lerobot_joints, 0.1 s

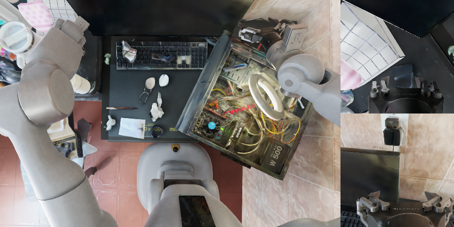R joints -121 -45 67 106 128 -3 29, 657 -221 312, 80 12 -59, 16 -99 1, 102. L joints 141 72 -24 -62 -120 27 12, 633 488 88, 25 35 -90, -51 -74 -43, 62. Camera 295 74 971, 5 -2 -100, 2 -100 2
{"right_j1.pos": -120.8, "right_j2.pos": -45.2, "right_j3.pos": 67.2, "right_j4.pos": 105.7, "right_j5.pos": 127.8, "right_j6.pos": -3.0, "right_j7.pos": 29.3, "right_grip.pos": 100, "left_j1.pos": 141.0, "left_j2.pos": 72.3, "left_j3.pos": -23.9, "left_j4.pos": -61.7, "left_j5.pos": -120.3, "left_j6.pos": 26.6, "left_j7.pos": 12.0, "left_grip.pos": 61}

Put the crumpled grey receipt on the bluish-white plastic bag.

{"right_j1.pos": -120.8, "right_j2.pos": -45.2, "right_j3.pos": 67.2, "right_j4.pos": 105.7, "right_j5.pos": 127.8, "right_j6.pos": -3.0, "right_j7.pos": 29.3, "right_grip.pos": 100, "left_j1.pos": 140.3, "left_j2.pos": 72.4, "left_j3.pos": -23.8, "left_j4.pos": -62.3, "left_j5.pos": -120.3, "left_j6.pos": 26.7, "left_j7.pos": 11.9, "left_grip.pos": 66}
